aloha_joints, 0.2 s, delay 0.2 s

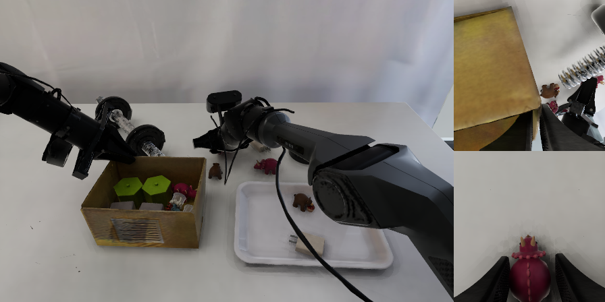R joints 29 157 -135 -9 32 20, 603 -3 21, 67 18 -72, 27 -96 0, 38. L joints -1 126 -93 -52 67 -55, 458 183 95, 17 -66 -73, 96 -5 27, 6. Camera -8 -16 457, 80 1 -60, 0 -100 -1
[-0.010, 2.196, -1.618, -0.904, 1.174, -0.962, 0.06, 0.500, 2.741, -2.355, -0.155, 0.566, 0.348, 0.38]

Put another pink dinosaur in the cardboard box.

[-0.010, 2.196, -1.618, -0.904, 1.174, -0.962, 0.01, 0.504, 2.747, -2.370, -0.147, 0.587, 0.341, 0.25]
